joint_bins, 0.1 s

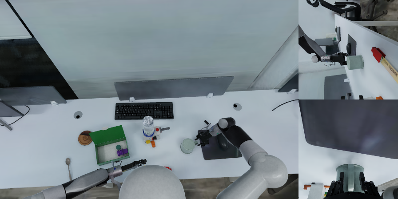R joints 101 58 -135 -70 -139 25 -66, 399 -323 55, -15 48 -87, -95 -30 0, 33. L joints -50 74 100 -122 48 -8 21, 269 44 142, 30 -93 -20, -5 19 -98, 30. Camera 55 -5 1252, 50 0 -87, -4 -100 -2

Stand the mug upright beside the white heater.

127 127 128 128 128 128 130 124 128 128 128 128 128 128 128 109
